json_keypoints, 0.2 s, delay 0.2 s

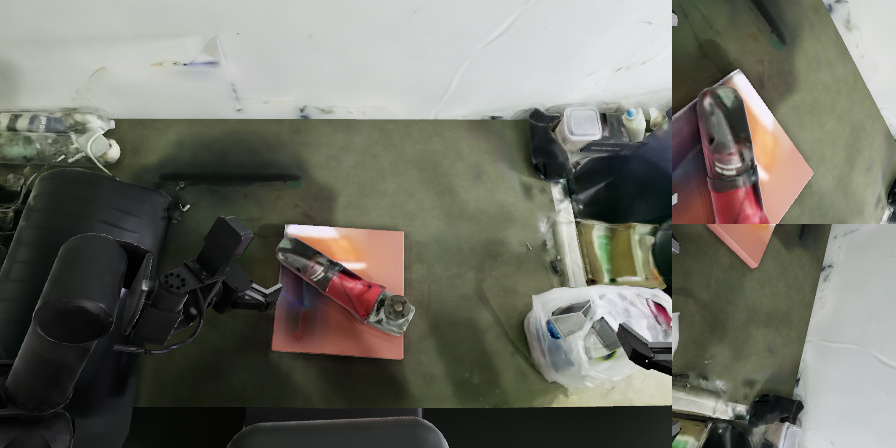R 252 -434 268, 74 32 -59, 39 -92 -2, 107. L 341 128 158, 47 -44 -77, -69 -73 -1, 107. Camera 153 0 859, 35 0 -94, 0 -100 1
{"right": {"points": [163.5, -472.3, 338.6, 227.4, -375.2, 268.7, 276.7, -491.8, 266.4]}, "left": {"points": [284.4, 180.0, 249.6, 297.4, 81.6, 157.1, 384.3, 173.6, 158.1]}}

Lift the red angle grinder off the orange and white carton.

{"left": {"points": [322.6, 138.2, 284.5, 283.1, 63.9, 178.0, 402.9, 104.9, 180.3]}}
